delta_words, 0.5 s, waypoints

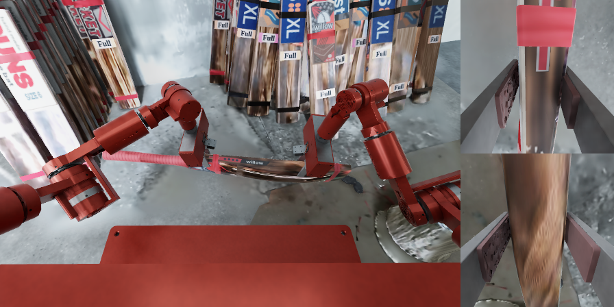R 231 613 389, -6 99 8, 11 -7 99, 44. L -82 624 426, 18 98 4, -8 5 -100, 29. Base. Camera 787, 0 81 59, 100 0 0

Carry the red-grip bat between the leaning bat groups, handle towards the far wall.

R right 0 tipaway 0 close 44 L right 0 tipaway 0 close 29 B501520471
